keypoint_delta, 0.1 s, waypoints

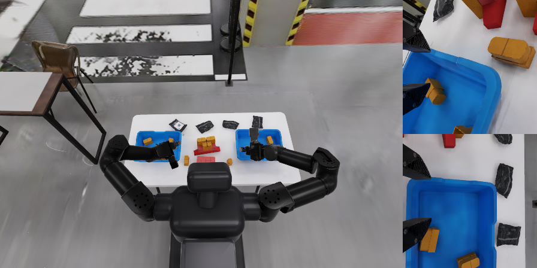R 266 1256 644, 0 86 50, 100 0 1, 59. L -208 1329 723, 10 81 58, -93 28 -23, 46. Camera 1437, -2 86 52, 100 2 0

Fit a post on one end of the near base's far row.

R500500500496500500505500500 L480512490497487520511493502
